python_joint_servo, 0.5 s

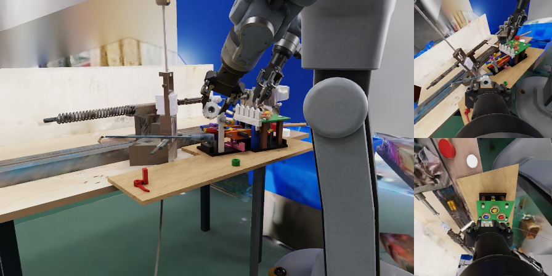R joints -125 -17 53 141 -107 25 -17, 270 -135 164, 31 41 -86, -82 57 -2, 38. L joints -23 22 102 -136 -19 3 8, 276 216 181, 56 -50 -66, -82 -44 -36, 40. Camera -71 926 307, 44 -86 -25, -89 -45 0
right.servo_j([-2.184, -0.305, 0.923, 2.452, -1.865, 0.430, -0.291])
right.gripper.move(0.038)
left.servo_j([-0.407, 0.391, 1.787, -2.369, -0.327, 0.049, 0.146])
left.gripper.move(0.040)

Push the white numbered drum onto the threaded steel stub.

left.servo_j([-0.379, 0.030, 2.265, -2.269, -0.352, -0.321, -0.559])
left.gripper.move(0.000)
